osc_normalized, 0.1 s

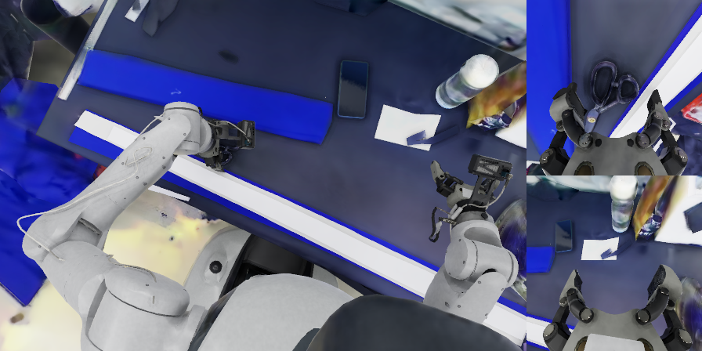R 457 -246 187, 80 12 -58, 14 -99 -1, 121. L 311 303 21, 7 -23 -97, -92 -38 2, 110. Camera 217 140 1033, 7 3 -100, 37 -93 0

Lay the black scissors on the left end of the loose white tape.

[0.000, 0.000, 0.000, 0.000, 0.000, 0.000, -1.00, -0.005, 0.011, -0.003, 0.010, 0.003, -0.003, -0.17]
